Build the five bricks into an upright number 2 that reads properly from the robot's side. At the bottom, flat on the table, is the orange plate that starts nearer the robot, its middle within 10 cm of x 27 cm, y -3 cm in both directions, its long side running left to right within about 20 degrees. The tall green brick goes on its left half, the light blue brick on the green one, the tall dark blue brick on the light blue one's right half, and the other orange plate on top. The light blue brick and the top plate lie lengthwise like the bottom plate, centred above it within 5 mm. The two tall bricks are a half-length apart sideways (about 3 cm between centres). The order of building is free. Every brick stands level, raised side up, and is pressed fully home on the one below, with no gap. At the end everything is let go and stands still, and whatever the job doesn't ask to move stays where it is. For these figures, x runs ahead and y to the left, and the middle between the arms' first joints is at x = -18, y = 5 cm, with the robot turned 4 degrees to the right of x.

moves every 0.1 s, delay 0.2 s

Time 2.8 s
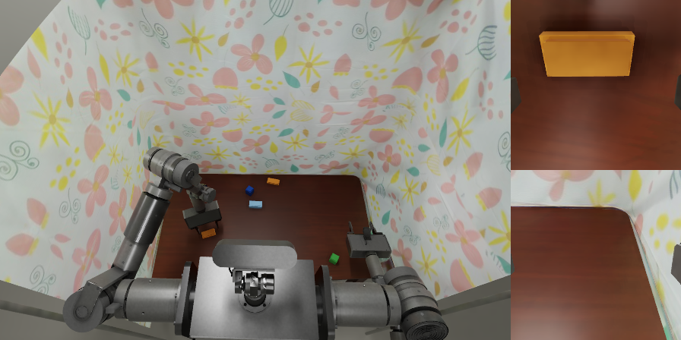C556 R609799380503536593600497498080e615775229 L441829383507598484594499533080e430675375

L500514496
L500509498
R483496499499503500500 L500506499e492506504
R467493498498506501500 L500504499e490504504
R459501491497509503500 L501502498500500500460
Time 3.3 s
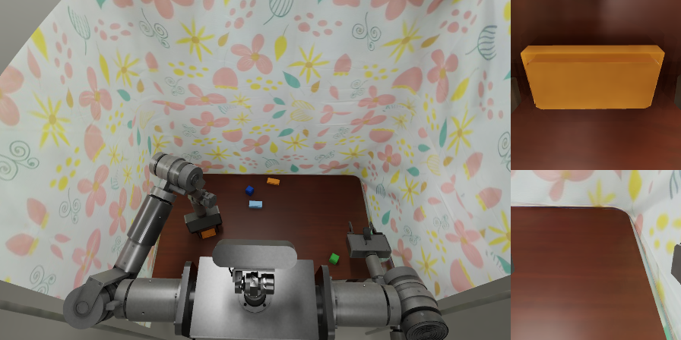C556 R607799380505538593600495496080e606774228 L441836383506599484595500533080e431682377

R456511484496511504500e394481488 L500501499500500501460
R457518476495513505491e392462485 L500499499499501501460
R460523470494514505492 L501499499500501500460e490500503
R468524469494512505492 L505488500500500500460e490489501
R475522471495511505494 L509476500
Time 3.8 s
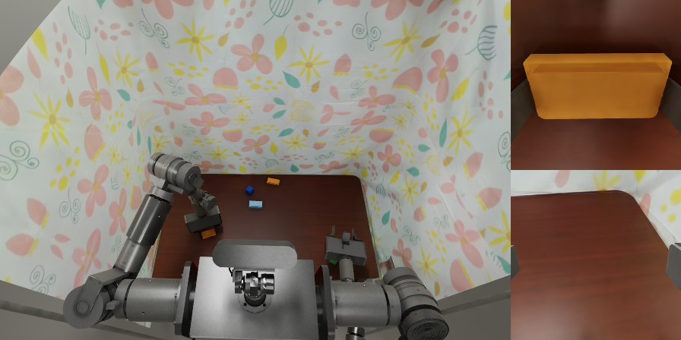C556 R587803372522543588597497477074e565767225 L441837383505599484595500532062e430682377

R484517476496508503492 L530476504501502500490
R489511482497505501493 L549480506501503499490
R492510483497505501493 L557488506500504500490e514501497
R492511481497505500495 L559493506500505500490
R494515474497506501495 L562497506501506498490
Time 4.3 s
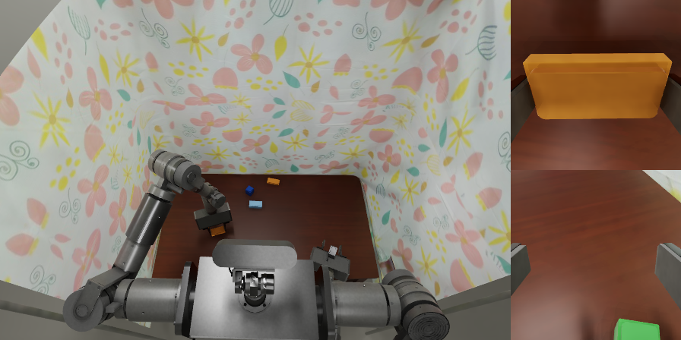C556 R579812360532550580593501462061e548752221 L459827384504599484595501530062e433679375

R496518468497507500495 L561500504500505499490
R504523466496507500500e511493487 L561501502499505500490
R510525468497505500500e519500487 L562502504500504499490
R510518487 L560507503500503498490
R507511505 L560511501499503499490e506580496
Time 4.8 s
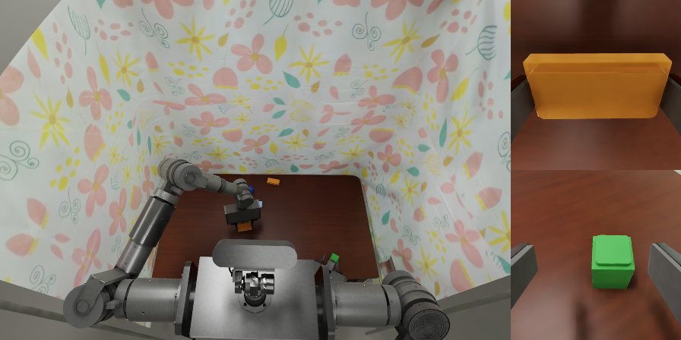C556 R580822344542555573587501450056e551749216 L490826387502599484598501520062e436695376

R503504507e523521502 L541517498e506573491
R501500503e529520498 L526522492497499498490
R499499503 L510519492
L504513494
Re522513500 L501509497
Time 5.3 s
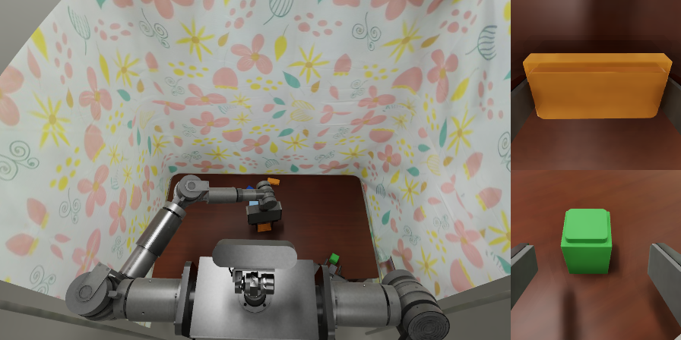C556 R581825345542555572587500450056e560755215 L508834387502599483598501517062e438724374

Re528517500 L501505500
R501499502 L501503498
hold
hold
hold
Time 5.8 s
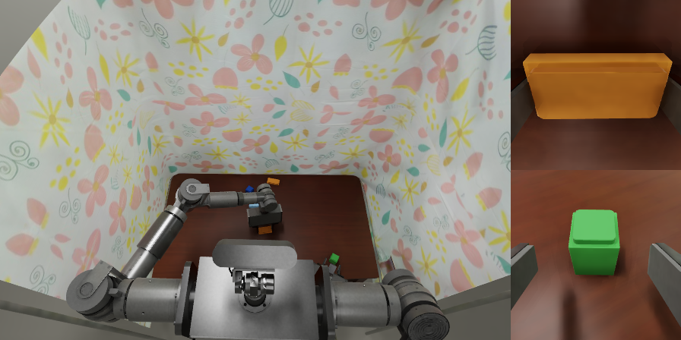C556 R581825345541555573587500451056e565758215 L508836387503598483598501518062e438729372

hold
hold
hold
hold
hold
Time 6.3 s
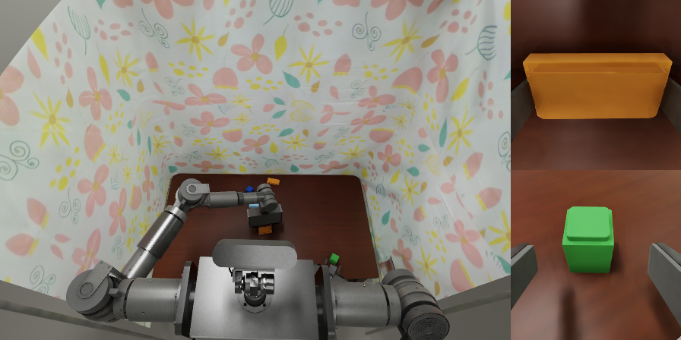C556 R581826345542555572587500451056e566759215 L508836387503598483598500518062e438729372

hold
R503506508 L500500500500500500518
R506512516499501501500 L500501500500500500518
R508512517e516524517 L496486503500500500512
R508509516e522524515 L493471507
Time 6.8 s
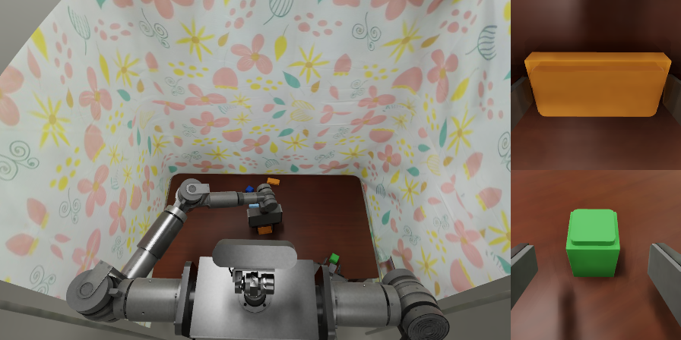C556 R582828348541556572587500450056e568762217 L508836387503598483598500517080e437726373

R507506513501499499490 L482459518500495502500e488455515
R505504508501499499490 L471453526499490505500e487446515
R502502503500500499460 L464452531500488507500
R501500501500500500460e511507504 L465454531500487507500
R500500501500500500470e514507503 L464455531499486507500
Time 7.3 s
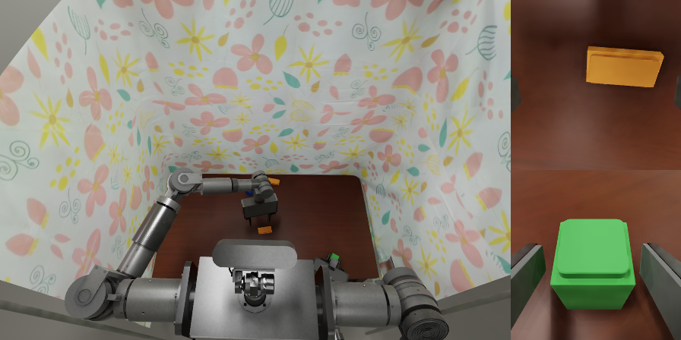C556 R585831353541556572587500450031e573769222 L498817394499598481595507529080e433711378

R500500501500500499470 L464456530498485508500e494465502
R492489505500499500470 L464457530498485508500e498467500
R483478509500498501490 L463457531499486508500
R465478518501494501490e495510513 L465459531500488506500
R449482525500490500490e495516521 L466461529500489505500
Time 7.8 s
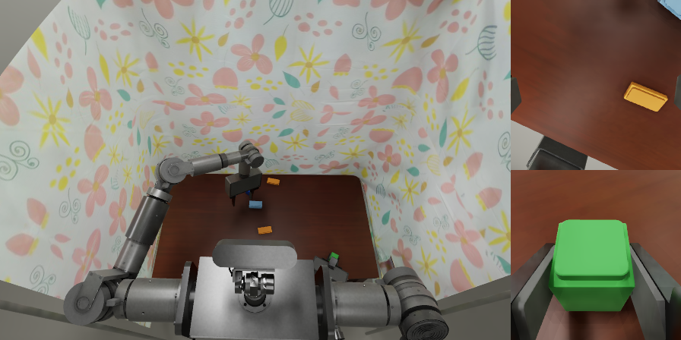C556 R582827354541556572587499451031e574772225 L478794409489596475583523552080e428696380

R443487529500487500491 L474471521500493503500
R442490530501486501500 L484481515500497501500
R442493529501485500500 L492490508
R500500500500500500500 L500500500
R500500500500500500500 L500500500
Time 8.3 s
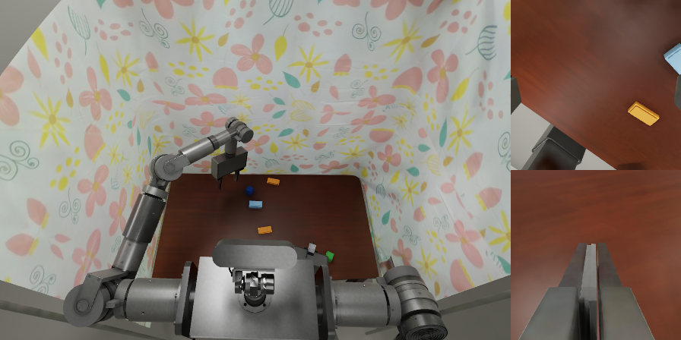C556 R553821369522556580596499473000e570777233 L466780419487595473575527561080e425692381

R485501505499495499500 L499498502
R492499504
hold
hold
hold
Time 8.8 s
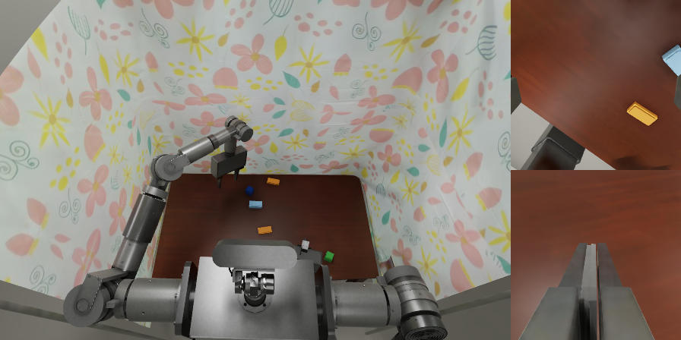C556 R552821369521556580597500474000e567778237 L466780419487595473575527561080e425692381

R488490494491501503514
R474480490482502506507
R489479488478504509505e464500528
R509485484476505510507e476507537
R525489490477504508516
R528492495477504509513
R529494498477505509516e489516578
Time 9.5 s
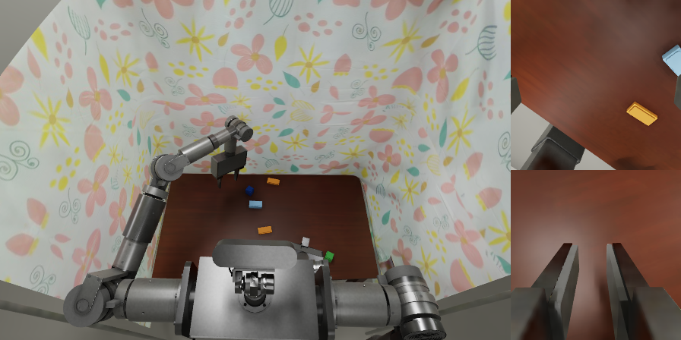C556 R552815360515587547595500470024e555779253 L466780419487595473575527561080e425692381

R529494501477505509513e504519588
R537496503475504509514
R541496502473505510511
R542500503477505508506e544510576
R544504506481504506500e552510557
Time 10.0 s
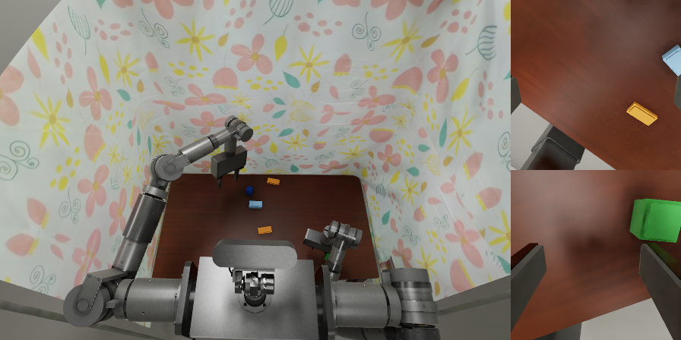C556 R570815355498600498593501462050e555784289 L466780419487595473575527561080e425692381

R529511503490502502500
R509513501
R500508498
R500502498
hold
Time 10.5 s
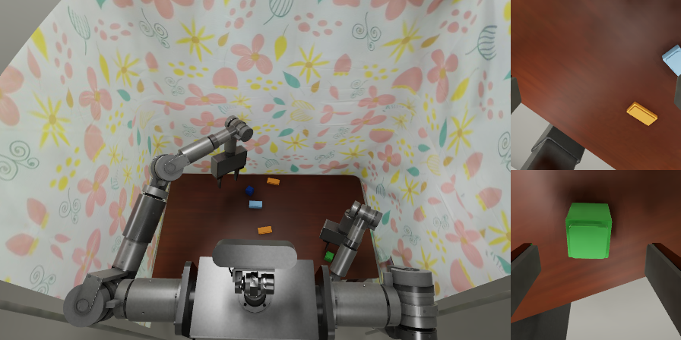C556 R581820355492598481591499459053e566787306 L466780419487595473575527560080e425692381

hold
R498512498500501500500
R496523497500503500500
R495525493
R496524492e508506482
R498518494499500500493e514507486
